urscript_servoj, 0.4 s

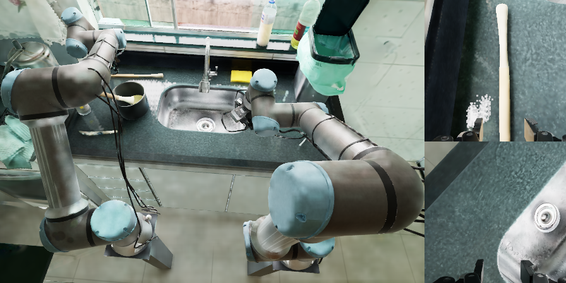R joints 97 -91 125 -136 -87 57, 450 -96 133, 20 8 -98, 74 65 20, 45. L joints 104 -43 61 -116 -106 -81, 782 544 91, 19 -24 -95, -98 -8 -18, 50. Camera -167 6 968, 52 2 -85, 7 -100 2
servoj([1.6920, -1.5928, 2.1769, -2.3687, -1.5217, 0.9873]) # right
rq_move(124) # right
servoj([1.8064, -0.7533, 1.0727, -2.0299, -1.8523, -1.4155]) # left
rq_move(109) # left

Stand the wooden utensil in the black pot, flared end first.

servoj([1.3873, -1.6891, 2.3966, -2.5584, -1.6541, 0.5353]) # right
servoj([1.8041, -0.7469, 1.0684, -2.0310, -1.8534, -1.4163]) # left
